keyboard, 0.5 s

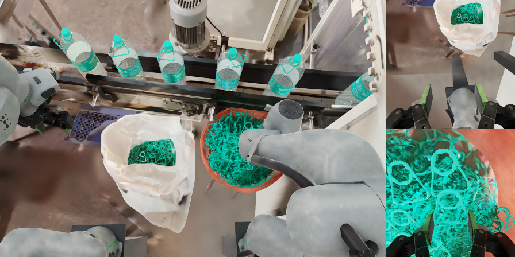R 280 1020 314, 0 100 0, 95 0 -32, 56. L -378 720 269, 0 100 0, 100 0 -3, 69. Camera 1084, 1 94 35, 100 -1 0

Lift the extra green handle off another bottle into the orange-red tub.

R> r2 z14 L> x1
